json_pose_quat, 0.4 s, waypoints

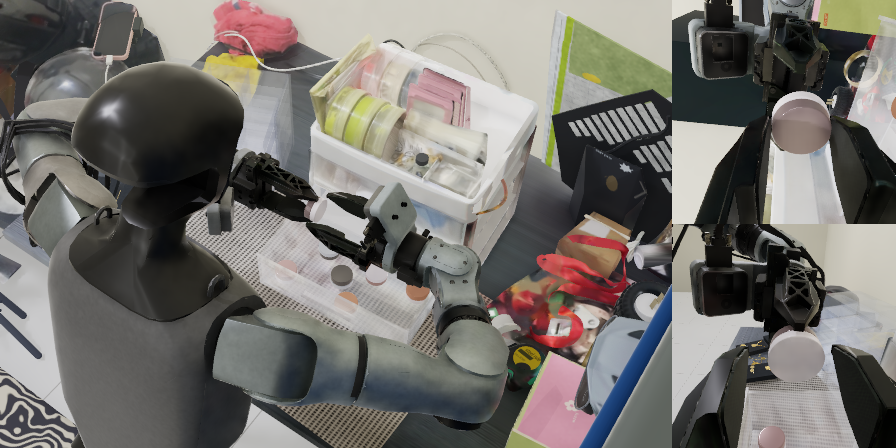R 238 -13 233, -12 99 0, 99 12 0, 43. L 237 11 228, 12 -99 -2, -11 1 -99, 29. Camera -275 -425 1093, 47 37 -80, 61 -79 0
{"right": {"position": [0.238, -0.013, 0.233], "rotation": [0.529, -0.471, -0.529, -0.467], "gripper": 0.043}, "left": {"position": [0.237, 0.011, 0.228], "rotation": [0.005, -0.080, 0.709, -0.701], "gripper": 0.029}}

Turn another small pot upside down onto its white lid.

{"right": {"position": [0.233, -0.085, 0.259], "rotation": [0.405, -0.446, -0.551, -0.578], "gripper": 0.044}, "left": {"position": [0.245, -0.028, 0.224], "rotation": [0.003, -0.079, 0.835, -0.545], "gripper": 0.018}}
